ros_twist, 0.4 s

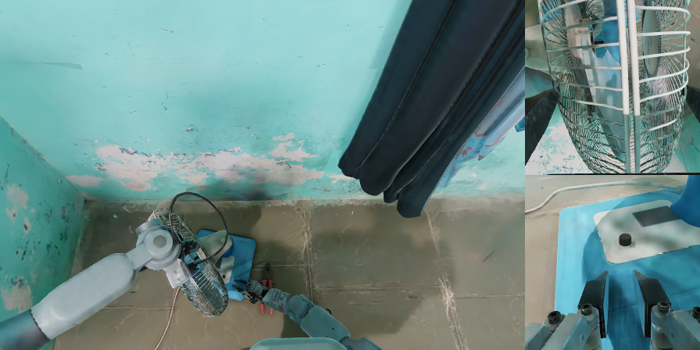R 374 131 36, 40 84 -37, 90 -43 2, 21. L 368 274 482, 21 4 -98, -48 88 -7, 94. Camera 76 58 1525, 48 -3 -88, -2 -100 2

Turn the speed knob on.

right_twist: {linear: {x: 0.033, y: 0.040, z: 0.013}, angular: {x: -0.43, y: 0.00, z: 0.47}}
right_gripper: {position: 0.028}
left_twist: {linear: {x: 0.001, y: 0.000, z: 0.000}, angular: {x: -0.01, y: 0.00, z: 0.00}}
left_gripper: {position: 0.053}
